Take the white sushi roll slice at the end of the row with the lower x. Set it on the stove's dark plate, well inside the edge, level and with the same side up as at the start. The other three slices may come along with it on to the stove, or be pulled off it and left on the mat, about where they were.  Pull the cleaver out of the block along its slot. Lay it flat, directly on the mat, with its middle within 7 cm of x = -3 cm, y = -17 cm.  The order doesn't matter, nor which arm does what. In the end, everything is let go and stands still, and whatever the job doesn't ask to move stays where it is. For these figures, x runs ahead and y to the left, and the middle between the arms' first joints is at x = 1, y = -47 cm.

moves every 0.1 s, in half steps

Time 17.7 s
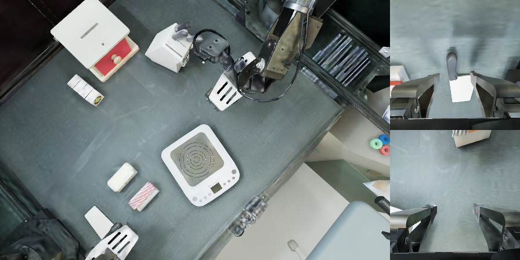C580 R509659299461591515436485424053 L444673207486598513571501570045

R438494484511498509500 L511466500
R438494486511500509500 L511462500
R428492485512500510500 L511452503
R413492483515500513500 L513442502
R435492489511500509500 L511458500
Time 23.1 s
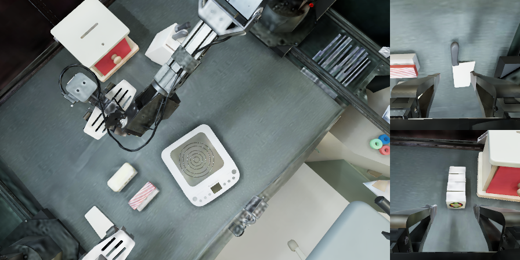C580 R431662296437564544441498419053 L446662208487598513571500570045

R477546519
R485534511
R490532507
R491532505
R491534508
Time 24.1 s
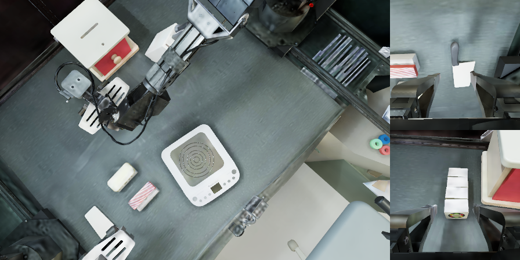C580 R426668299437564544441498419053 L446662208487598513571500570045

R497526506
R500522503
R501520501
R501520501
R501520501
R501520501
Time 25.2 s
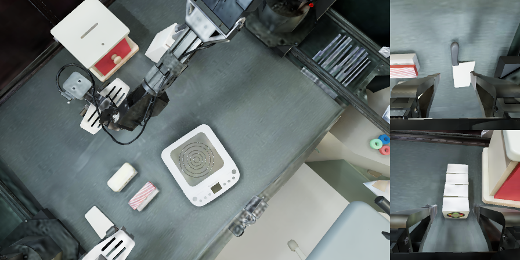C580 R425671300438565544441499419053 L446662208487598513571500570045

hold
hold
R500500500500500500460
R500498500500500500460
R500500500500500500461
R500500500500500500463
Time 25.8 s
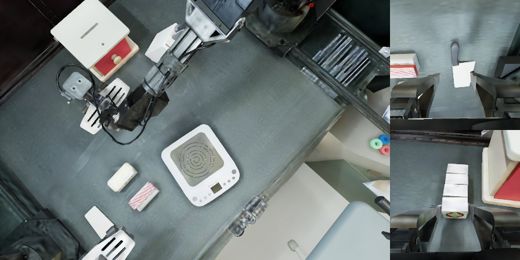C580 R425671300438565544441499419037 L446662208487598513571500570045

R500500500500500500463
R500500500500500500463
R500484500
R500466500
R500446500
R500428500
R497412494
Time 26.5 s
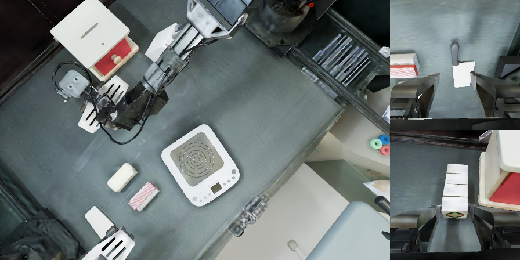C580 R426667300439565545442502419037 L446662208487598513571500570045

R497410494
R499432496
R499454496
R499470496
R499472496
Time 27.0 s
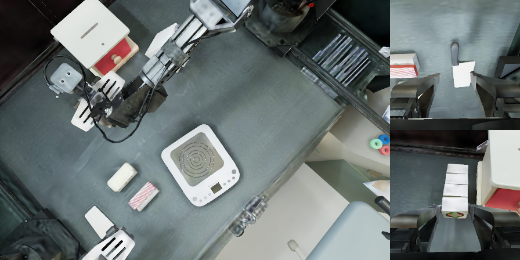C580 R426660300439565545441501419037 L446662208487598513571500570045

R499472496
R497472497
R499480496
R500488497
R499494499
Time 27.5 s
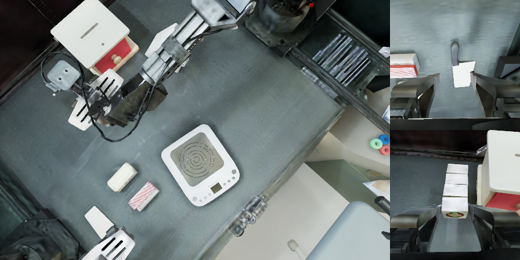C580 R426657300438565544441499419037 L446662208487598513571500570045

hold
hold
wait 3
R522498480500494500490
R544496459500486500490
R547498456501486499490
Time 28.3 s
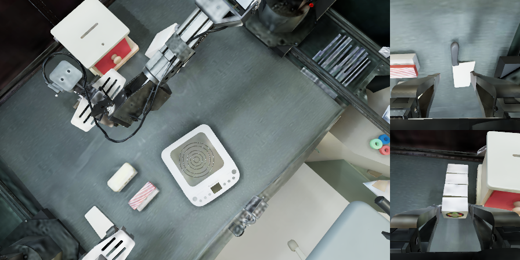C580 R429655297437565542444499417037 L446662208487598513571500570045

R557504444501482499490
R564508449501482499490
R570510446501482501490
R573508446501482501490
R577510448501480499490
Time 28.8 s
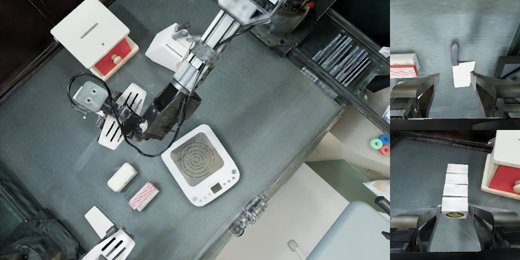C580 R442655286431564534455499411037 L446662208487598513571500570045

R577510451501480499490
R555510468501486499490
R556510470501486499490
R563510468501486499490
R576510462501482499490
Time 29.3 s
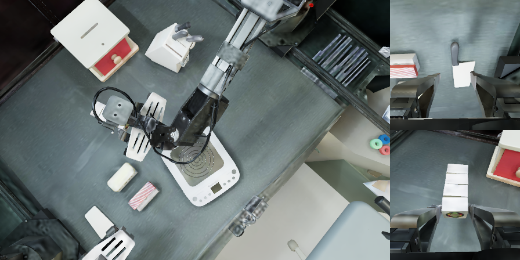C580 R454654278428564525465498406037 L446662208487598513571500570045

R559512467503486500490
R561512468504486499490
R568512473504484499490
R578510469503482497490
R560510474501486499490
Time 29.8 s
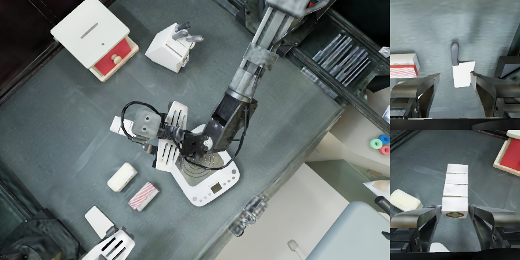C580 R467654270425564517477498403037 L446662208487598513571500570045

R562512475501486499490
R569512477503486500490
R580510472504482499490
R564512478504486499490
R564514478504486499490
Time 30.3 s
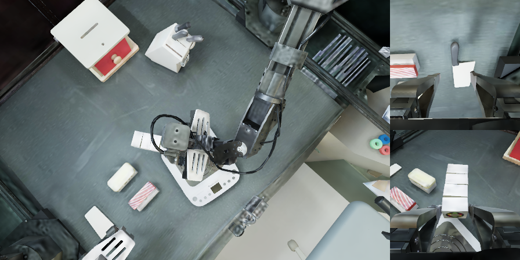C580 R481653263424564508488498401037 L446662208487598513571500570045

R569516483504488499490
R577516480504486499490
R563516483503488500490
R554524488503492500490
R547530492504494499490
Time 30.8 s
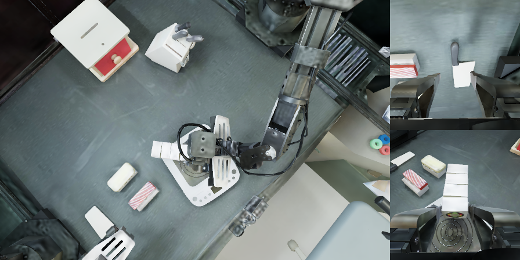C580 R492653259423564502495497400037 L446662208487598513571500570045

R547532492504494499490
R544534492504494499490
R534540498507496499490
R523546504507498499490
R517550509510498499490
